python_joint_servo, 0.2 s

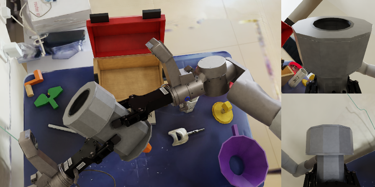R joints 62 39 -81 -79 88 25 62, 378 41 271, -28 96 -1, 70 19 -69, 54. L joints 24 12 -1 -115 -50 30 -50, 347 54 243, 49 -83 26, -69 -19 70, 54. Camera 153 12 988, 36 -5 -93, -14 -99 0
right.servo_j([1.085, 0.687, -1.412, -1.378, 1.535, 0.431, 1.077])
right.gripper.move(0.054)
left.servo_j([0.415, 0.206, -0.013, -2.006, -0.873, 0.517, -0.880])
left.gripper.move(0.054)

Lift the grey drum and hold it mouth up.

right.servo_j([1.086, 0.689, -1.411, -1.374, 1.533, 0.431, 1.083])
right.gripper.move(0.070)
left.gripper.move(0.038)
